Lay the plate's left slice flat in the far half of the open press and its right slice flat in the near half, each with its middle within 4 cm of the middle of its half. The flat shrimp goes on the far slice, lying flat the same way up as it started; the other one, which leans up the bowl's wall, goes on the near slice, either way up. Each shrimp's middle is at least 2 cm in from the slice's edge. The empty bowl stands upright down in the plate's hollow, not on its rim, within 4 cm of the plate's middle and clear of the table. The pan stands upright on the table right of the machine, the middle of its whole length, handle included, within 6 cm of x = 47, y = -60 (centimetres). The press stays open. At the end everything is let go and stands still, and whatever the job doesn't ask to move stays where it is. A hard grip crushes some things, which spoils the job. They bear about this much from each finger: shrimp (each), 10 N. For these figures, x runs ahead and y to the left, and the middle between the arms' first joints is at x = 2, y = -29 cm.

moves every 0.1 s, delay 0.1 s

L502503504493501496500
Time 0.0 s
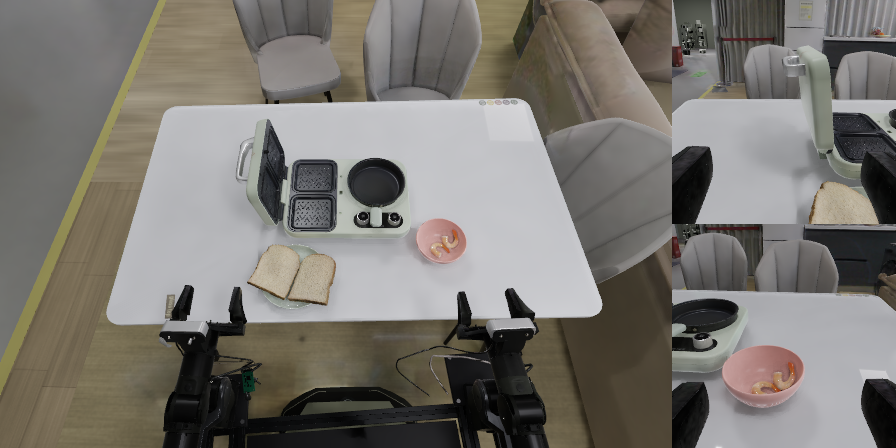C561 R574697319495513599600499505083 L433690320505502600600501495084

L504506507486501493500
L509513513475502490489
L513517517469503488489
L518523520464506487488
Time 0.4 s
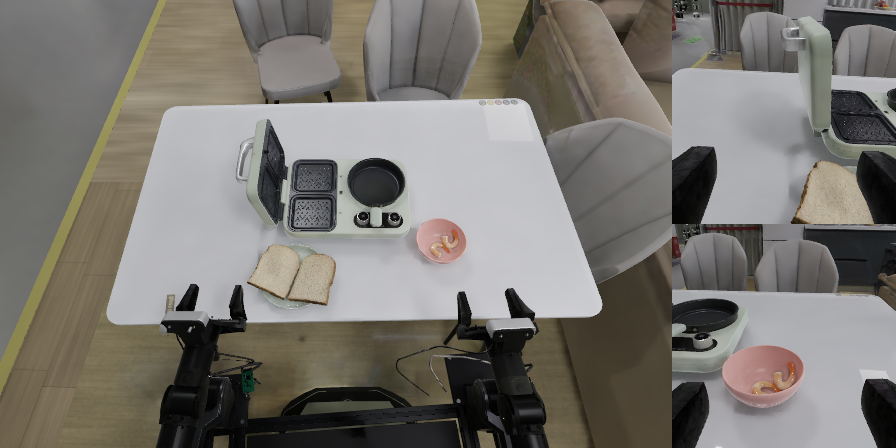C561 R574697319495513599600499505083 L434693322507520598600494494076

L523527520461505487492
L515519514473506489500
L510519511476506491492
L506512511484507492492
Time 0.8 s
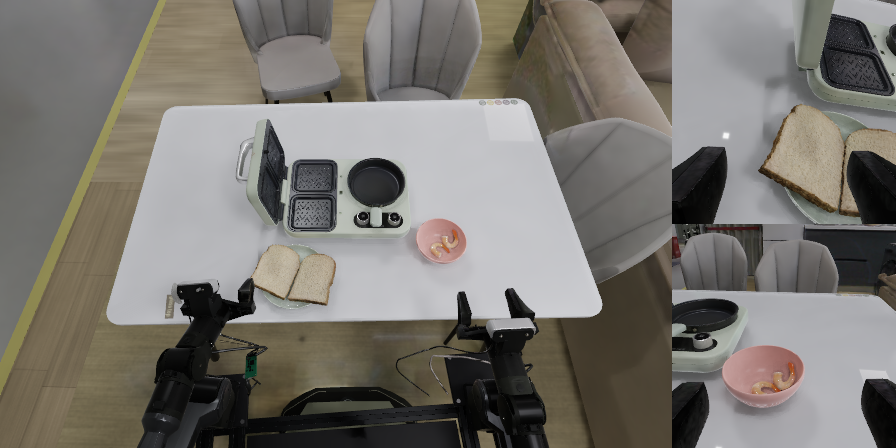C561 R574697319495513599600499505083 L439701327515553583598480496065

L510514518478511487500
L510518524474513481492
L508523525469513477492
L504525521469513476490
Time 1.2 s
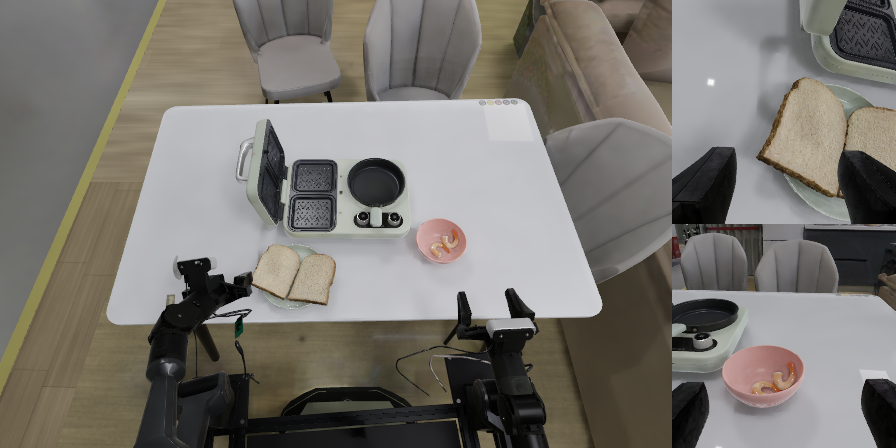C561 R574697319495513599600499505083 L438707334526571565595469496054

L502525517471513475493
L503523510474513476490
L505518505478513478492
L508512501482512481500
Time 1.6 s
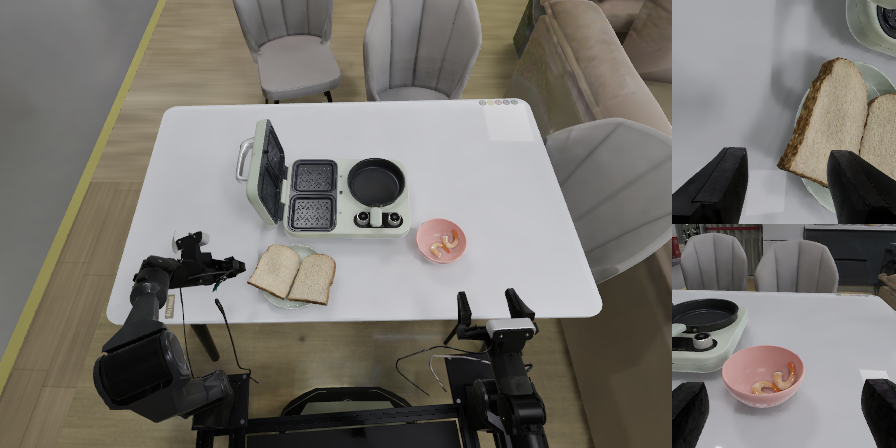C561 R574697319495513599600499505083 L432719343543582537588452502041

L511507499485510482500
L515498495490508485500
L518490491494505487500
L520485489497504488500
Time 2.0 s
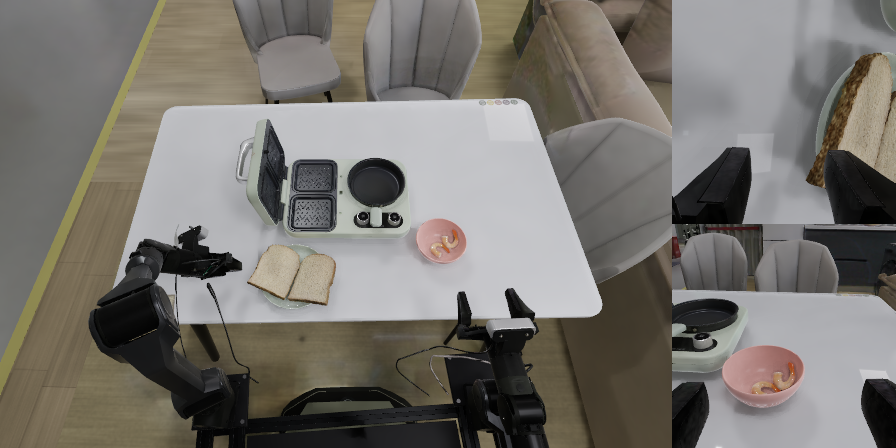C561 R574697319495513599600499505083 L430726346551583523585447503039

L520484489498504489500
L520484490498504489500
L521484490497503488500
L519485490498503489500
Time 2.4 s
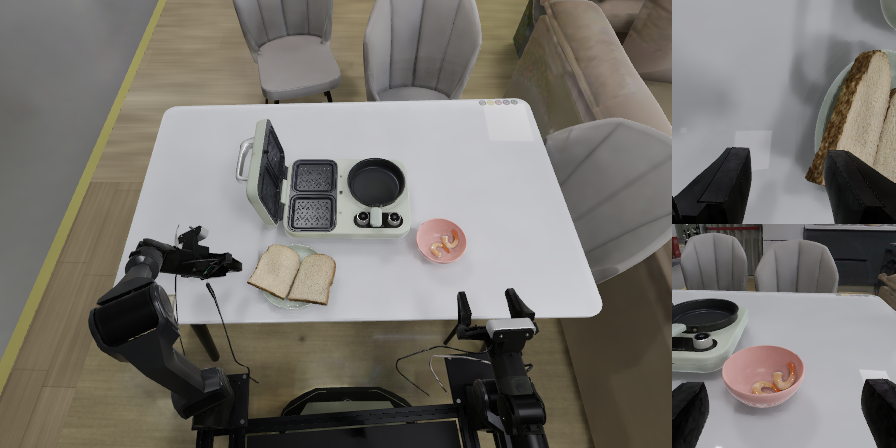C561 R574697319495513599600499505083 L430726345553582522584445503039

L516487492498503491500
L512491494499503494500
L509495495498502495500
L506497497499501497500
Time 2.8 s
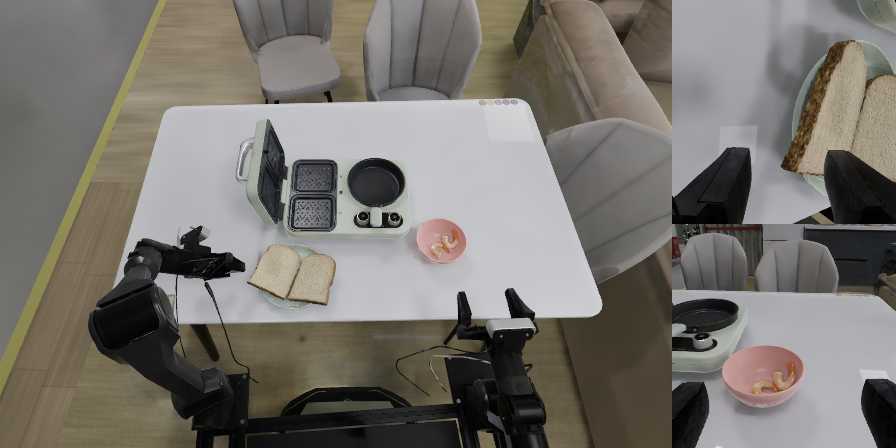C561 R574697319495513599600499505083 L433723344558579520580440503039

L503498498
L502499499
hold
hold
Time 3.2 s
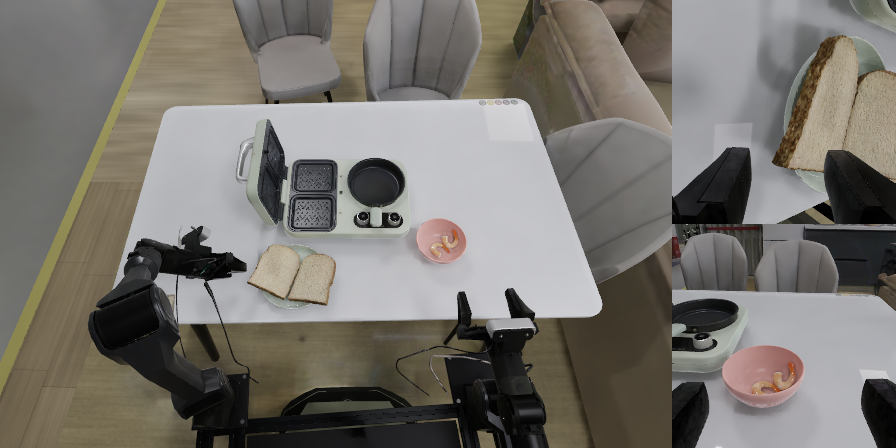C561 R574697319495513599600499505083 L434722344560578519579439503039

hold
L505512498498503497500
L509523497497505495500
L513529496496506493500
L516530496496506493500
L517523497498505496500
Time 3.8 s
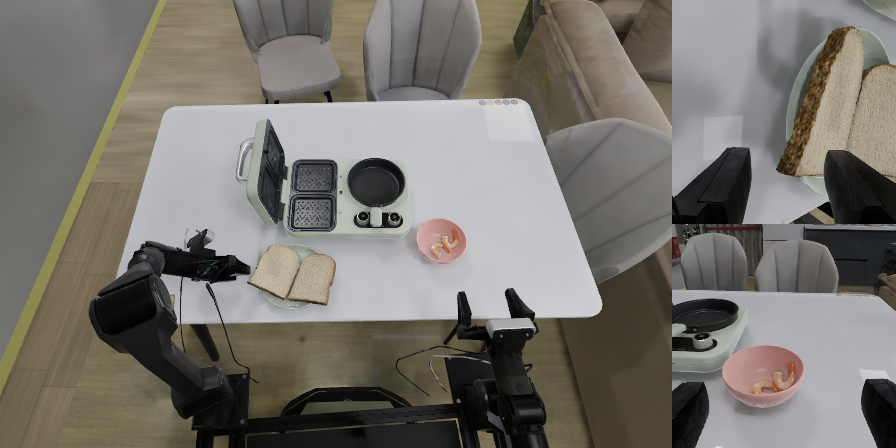C561 R574697319495513599600499505083 L437728343565575515575434502039

L517516499499503499500
L517510499
L517508499
L517508498
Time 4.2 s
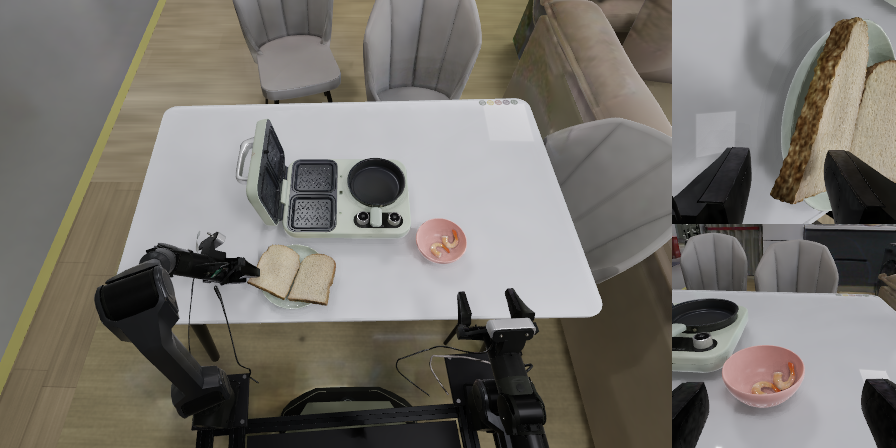C561 R574697319495513599600499505083 L442732344567573513574433501039

L517508498
L512507497
L508506497
L504504496499501500494
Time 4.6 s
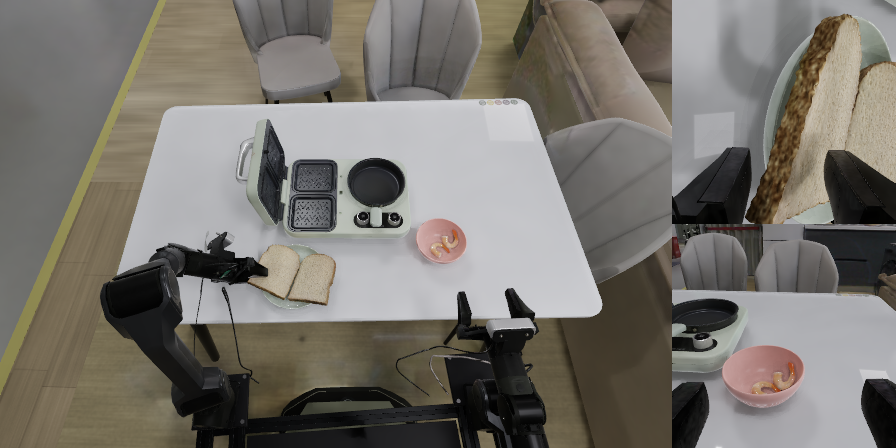C561 R574697319495513599600499505083 L446733344567573513574432501039

L502502496499502500494
L501502495499502500488
L502501495500502499488
L502500496500502499488
